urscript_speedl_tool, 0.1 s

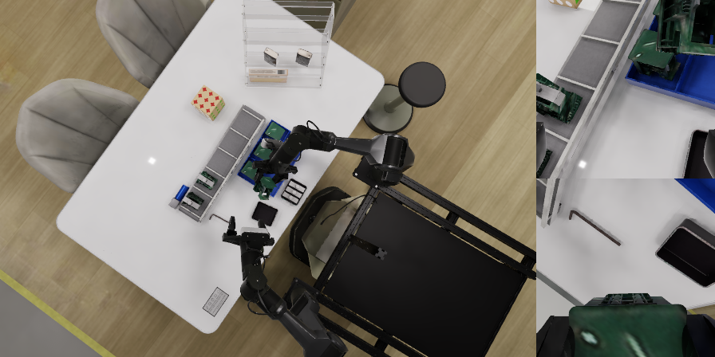R -6 1003 50, -45 71 -54, 86 50 -7, 50. L -68 957 -90, -14 65 74, 93 35 -14, 79. Camera 1187, 0 100 5, 100 0 0

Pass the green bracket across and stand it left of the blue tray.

speedl(in_tool([-0.027, -0.014, 0.024, 0.10, -0.14, 0.21]), a=5) # right
rq_move(155) # right
speedl(in_tool([0.029, 0.024, -0.016, -0.10, 0.14, 0.23]), a=5) # left
rq_move(28) # left
